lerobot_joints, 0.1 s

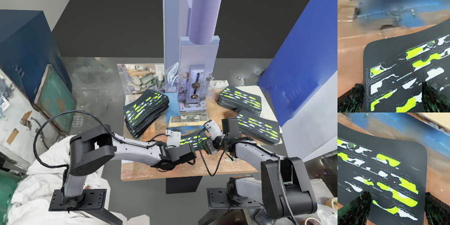R joints 7 67 19 -10 -20 -21, 241 -224 16, 46 40 -80, 57 -82 -8, 59. L joints -75 116 69 -21 -36 -61, 210 -75 16, 65 -14 -75, -14 -99 6, 62. Camera -176 -43 853, 57 -1 -82, -1 -100 0
{"right_j1.pos": 7.0, "right_j2.pos": 67.2, "right_j3.pos": 19.1, "right_j4.pos": -9.7, "right_j5.pos": -20.1, "right_j6.pos": -21.1, "right_grip.pos": 63, "left_j1.pos": -74.7, "left_j2.pos": 116.2, "left_j3.pos": 69.3, "left_j4.pos": -20.8, "left_j5.pos": -36.3, "left_j6.pos": -60.7, "left_grip.pos": 66}

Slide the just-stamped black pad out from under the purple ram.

{"right_j1.pos": 10.0, "right_j2.pos": 64.1, "right_j3.pos": 19.1, "right_j4.pos": -23.0, "right_j5.pos": -24.1, "right_j6.pos": -25.8, "right_grip.pos": 63, "left_j1.pos": -79.6, "left_j2.pos": 115.0, "left_j3.pos": 70.7, "left_j4.pos": -31.9, "left_j5.pos": -30.0, "left_j6.pos": -74.5, "left_grip.pos": 65}
